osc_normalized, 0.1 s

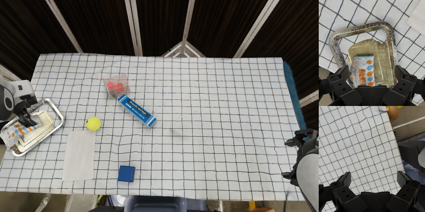R 301 -382 307, 0 0 -100, -95 31 0, 85. L 461 544 119, -6 11 -99, -84 -54 0, 85. Camera 237 -11 849, 37 1 -93, 4 -100 0

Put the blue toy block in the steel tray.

[0.000, 0.000, 0.000, 0.000, 0.000, 0.000, -1.00, -0.029, -0.064, 0.006, 0.006, 0.004, 0.030, -0.99]
